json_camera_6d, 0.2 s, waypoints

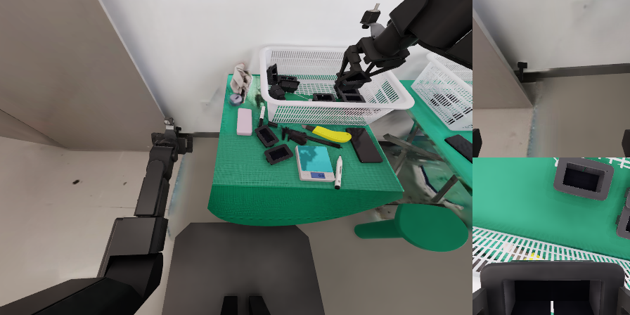R 343 -238 436, -4 24 97, 98 -17 8, 81. L -251 -85 634, -10 -46 88, 99 7 15, 99. Base. Camera 460, 0 -50 -87
{"right": {"position": [0.343, -0.238, 0.436], "rotation": [-0.185, -0.957, 0.223, 0.982, -0.170, 0.085], "gripper": 0.081}, "left": {"position": [-0.251, -0.085, 0.634], "rotation": [0.133, -0.885, -0.447, 0.986, 0.072, 0.151], "gripper": 0.099}, "base": [0.000, 0.000, 0.000]}

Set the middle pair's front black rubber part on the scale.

{"right": {"position": [0.330, -0.220, 0.417], "rotation": [-0.217, -0.953, 0.211, 0.974, -0.199, 0.105], "gripper": 0.078}, "left": {"position": [-0.251, -0.085, 0.634], "rotation": [0.133, -0.885, -0.447, 0.986, 0.072, 0.151], "gripper": 0.099}, "base": [0.000, 0.000, 0.000]}
